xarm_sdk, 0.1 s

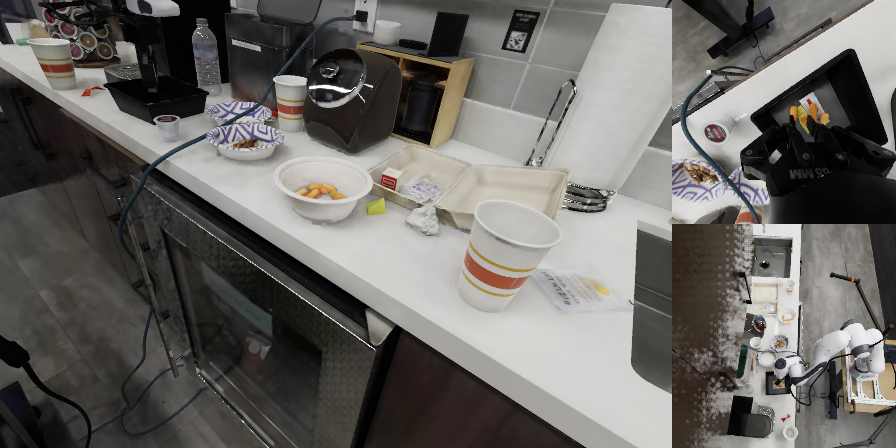R 581 155 48, 0 0 -100, 47 88 0, 27. Camera 207 -687 304, 66 48 -58, 64 -76 10
arm.set_servo_cartesian([580.8, 155.3, 48.1, -179.9, -0.2, 151.8])
arm.set_gripper_position(265)

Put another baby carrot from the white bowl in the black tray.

arm.set_servo_cartesian([587.5, 159.0, 115.0, -180.3, 0.1, 151.8])
arm.set_gripper_position(655)
